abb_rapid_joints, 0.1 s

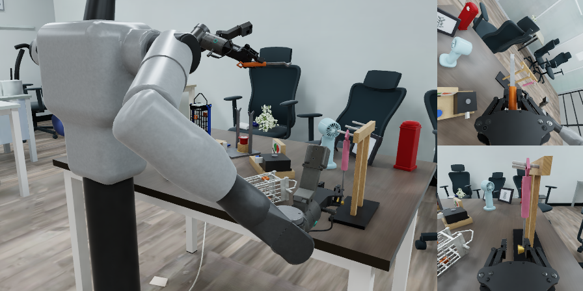R joints -68 34 31 -92 63 -43 37, 217 -516 97, 100 4 0, 4 -100 0, 32. L joints -76 16 58 -73 -123 51 10, 498 -168 366, 10 -94 -33, -62 -32 72, 14. Camera -606 -781 417, 79 56 -26, 58 -81 0
T_ROB_R: MoveAbsJ [-68.5,33.6,31.4,-92.4,63.2,-43.0,36.8], vmax, fine, tool0;
T_ROB_R: g_MoveTo 31.5;
T_ROB_L: MoveAbsJ [-76.1,15.5,58.2,-72.7,-123.3,51.3,10.3], vmax, fine, tool0;
T_ROB_L: g_MoveTo 13.8;

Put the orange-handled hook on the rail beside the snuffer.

T_ROB_R: MoveAbsJ [-69.5,31.7,31.8,-98.5,54.2,-44.8,29.6], vmax, fine, tool0;
T_ROB_R: g_MoveTo 31.7;
T_ROB_L: g_MoveTo 0.0;
